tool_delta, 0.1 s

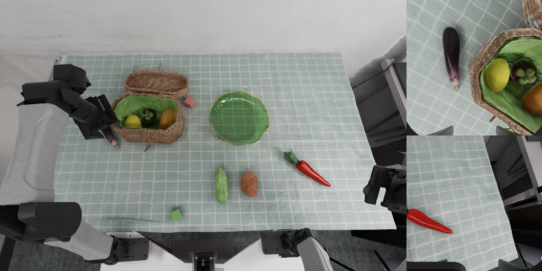R 495 547 17, 33 83 46, 94 -25 -23, 74. L -311 591 219, -6 98 20, 85 -6 52, 61. Camera 755, 0 94 33, 100 0 0

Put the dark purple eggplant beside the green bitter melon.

R500500500500500500501 L533481497494501499499
